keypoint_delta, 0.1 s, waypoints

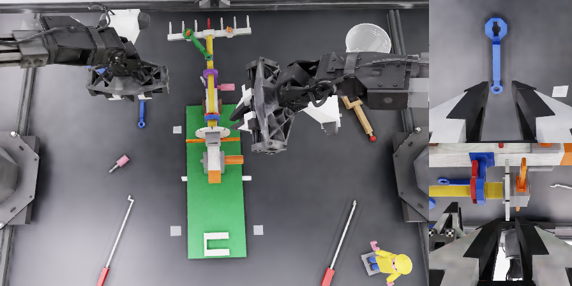R 27 629 227, -58 82 -1, 4 1 -100, 12. L -169 730 314, 1 100 0, 100 -1 1, 20. Camera 800, -1 96 29, 100 1 0

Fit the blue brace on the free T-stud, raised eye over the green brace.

R500499499500500505500500496 L500509501501500498492499498
